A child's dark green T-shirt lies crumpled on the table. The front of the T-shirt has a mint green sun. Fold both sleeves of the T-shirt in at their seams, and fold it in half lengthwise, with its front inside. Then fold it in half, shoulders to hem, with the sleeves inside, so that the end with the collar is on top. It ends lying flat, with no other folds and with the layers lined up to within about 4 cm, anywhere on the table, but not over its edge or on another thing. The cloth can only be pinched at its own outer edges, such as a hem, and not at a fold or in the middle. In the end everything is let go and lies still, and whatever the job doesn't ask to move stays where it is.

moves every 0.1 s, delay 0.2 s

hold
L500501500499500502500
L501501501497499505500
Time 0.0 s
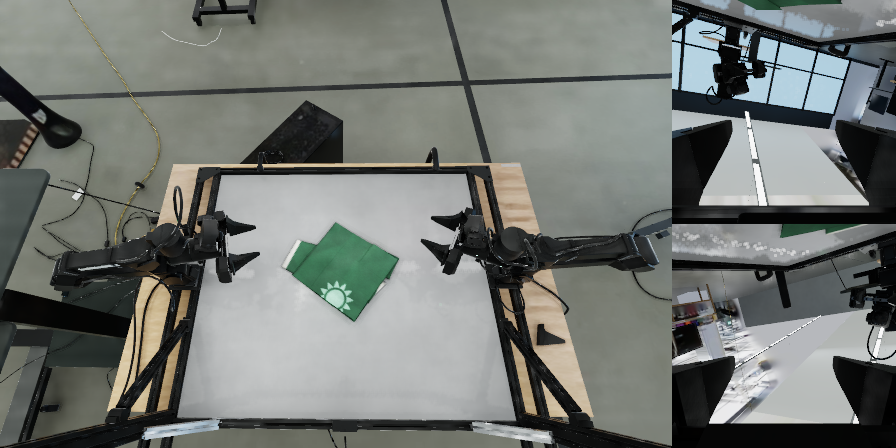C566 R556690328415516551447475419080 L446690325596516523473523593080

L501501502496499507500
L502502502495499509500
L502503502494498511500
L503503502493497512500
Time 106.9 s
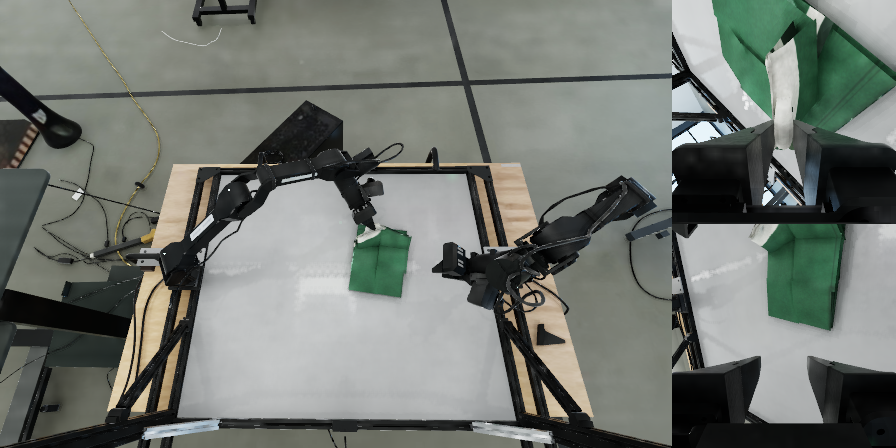C566 R562684304428569511568573488037 L521716345553562442491572568012

L500504498
L500502499500501501527
L500502499501501501527
L500502498501501500521
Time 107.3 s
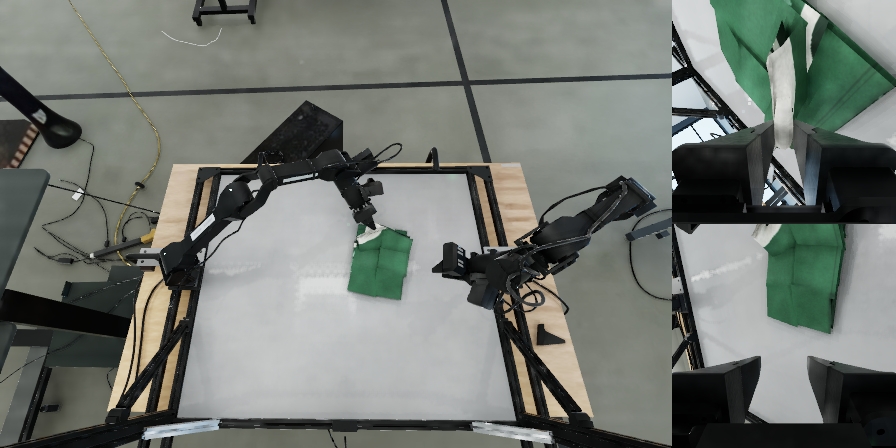C566 R562684304428569511568573488037 L522718345553560441491574567016

L502497499
L501498500
L500498501
hold
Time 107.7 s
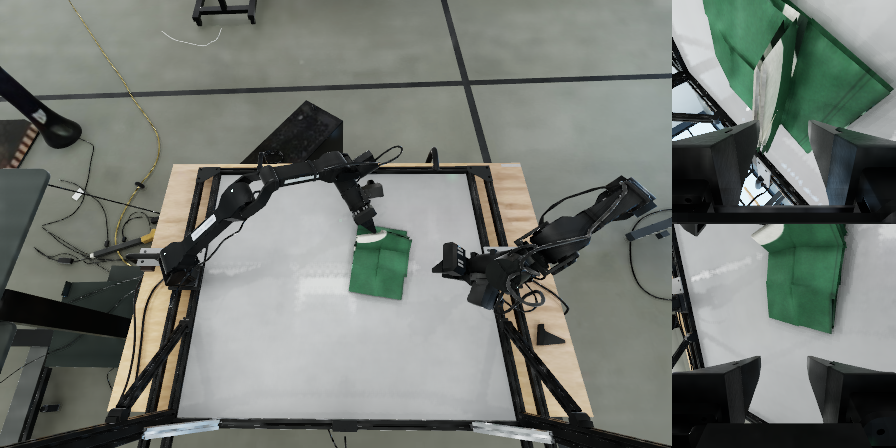C566 R562684304428569511568573488037 L521719345552562441490573568037

L491479499
L483458499
L473452498
L466458499
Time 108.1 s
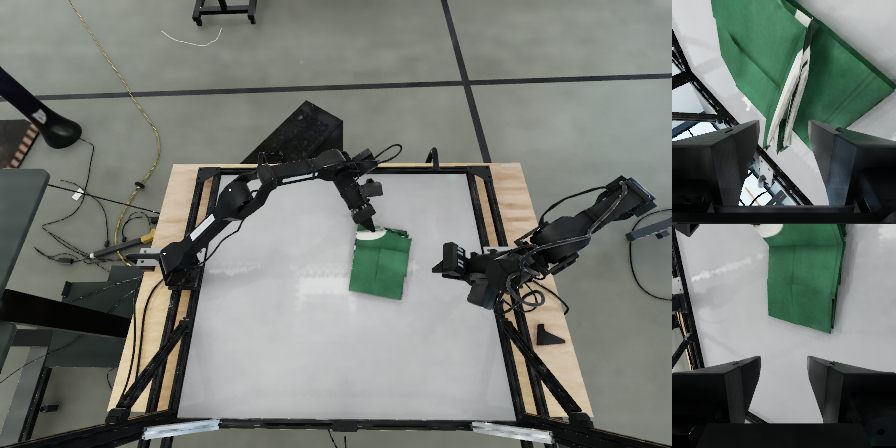C566 R562684304428569511568573488037 L518711345552562441490573567037

L461462498
L460461498
L460462498
L460462497
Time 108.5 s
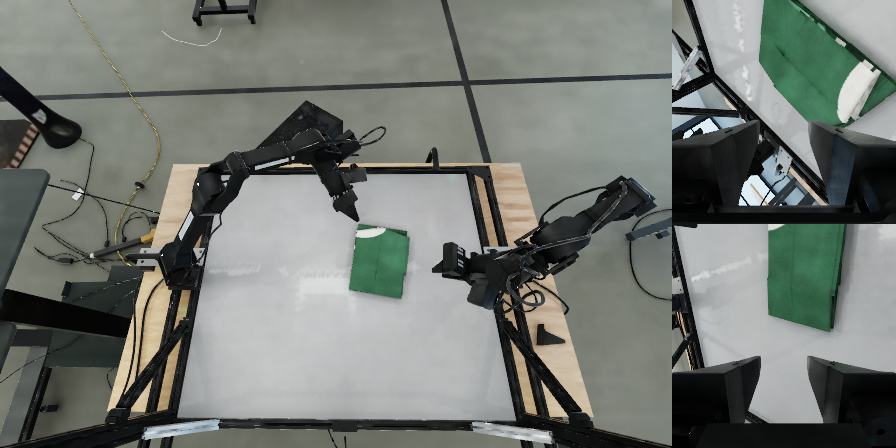C566 R562684304428569511568573488037 L504694344552561441490573567037

L460461497
L461461497
L477477499
L492493500
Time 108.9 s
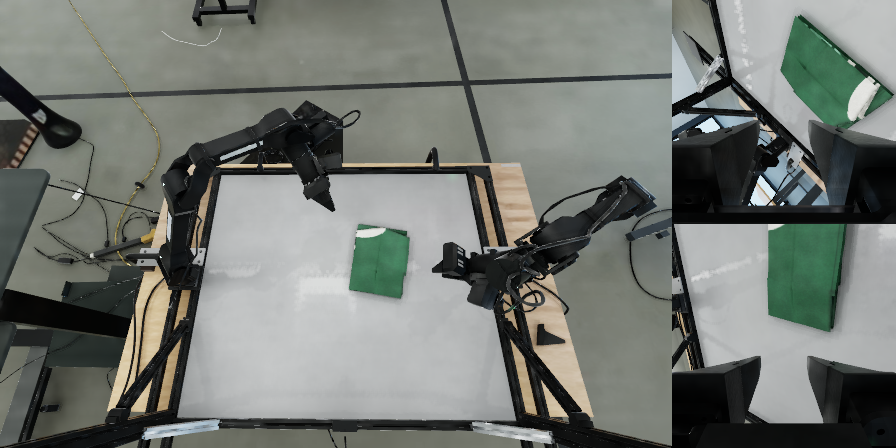C566 R562684304428569511568573488037 L488678344552561441490573567037

hold
hold
hold
hold
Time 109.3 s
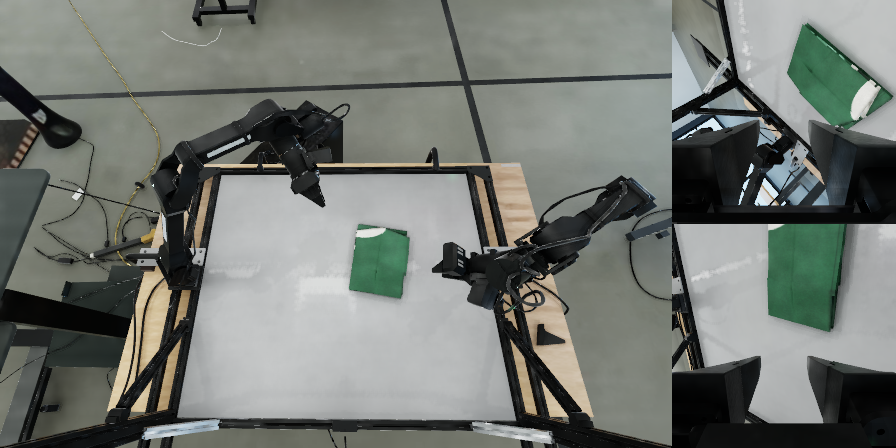C566 R562684304428569511568573488037 L486676344552561441491573567037

hold
hold
hold
hold
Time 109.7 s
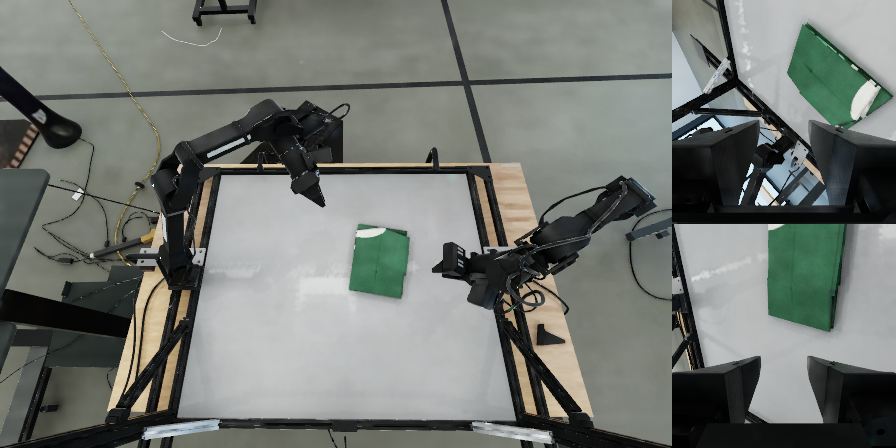C566 R562684304428569511568573488037 L486676344552561441491573567037

hold
hold
hold
hold
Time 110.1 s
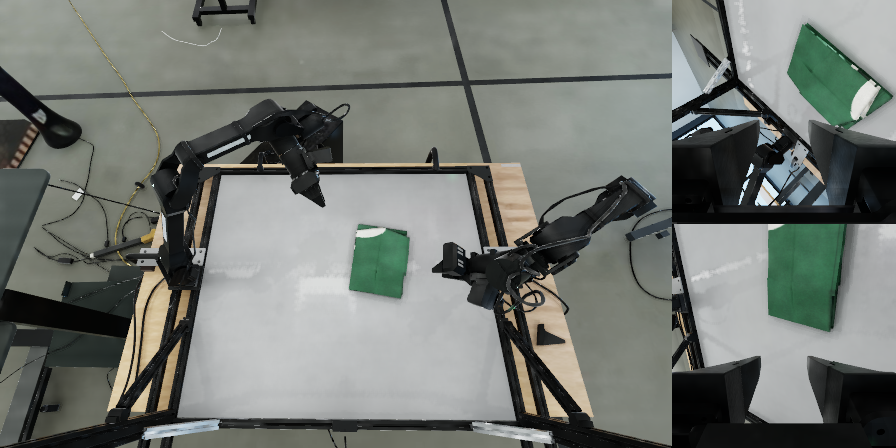C566 R562684304428569511568573488037 L486676344552561441491573567037

hold
hold
hold
hold
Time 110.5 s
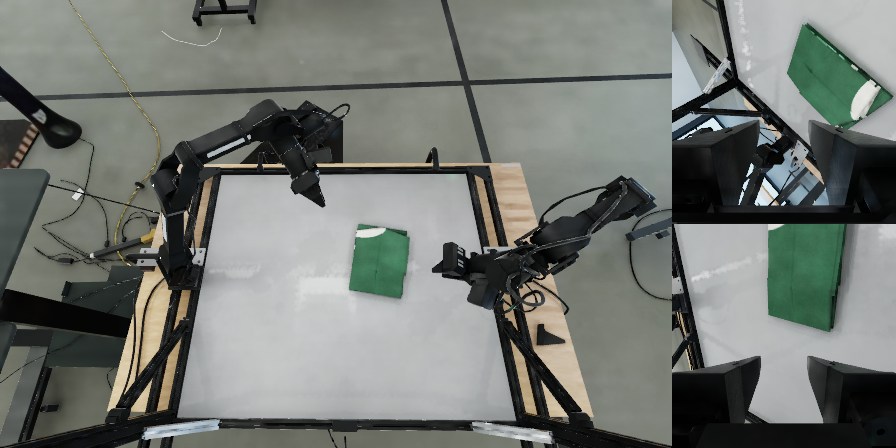C566 R562684304428569511568573488037 L486676344552561441491573567037

done
